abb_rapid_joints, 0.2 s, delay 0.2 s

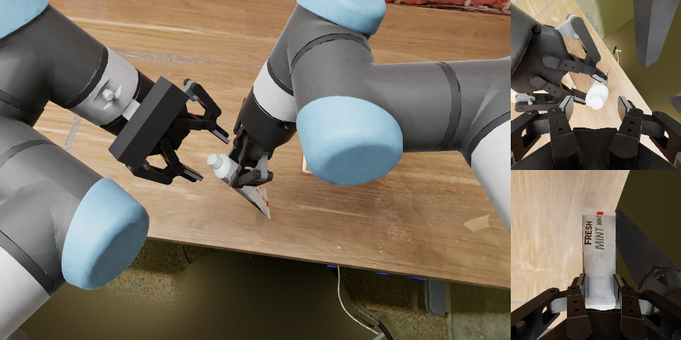R joints -168 -92 110 -100 -67 86, 370 62 240, -22 36 -91, -96 -26 13, 34. L joints -205 -110 127 -125 -117 95, 364 104 283, 5 -52 -85, -81 47 -34, 55. Camera 143 -2 745, 41 7 -91, 15 -99 -1
T_ROB_R: MoveAbsJ [-168.3,-91.7,109.9,-99.6,-67.0,86.3], vmax, fine, tool0;
T_ROB_R: g_MoveTo 33.5;
T_ROB_L: MoveAbsJ [-204.6,-109.9,127.0,-124.7,-117.1,95.3], vmax, fine, tool0;
T_ROB_L: g_MoveTo 55.0;

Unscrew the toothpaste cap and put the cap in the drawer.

T_ROB_R: g_MoveTo 0.0;
T_ROB_L: MoveAbsJ [-205.4,-109.3,127.9,-126.2,-116.7,94.3], vmax, fine, tool0;
T_ROB_L: g_MoveTo 5.5;
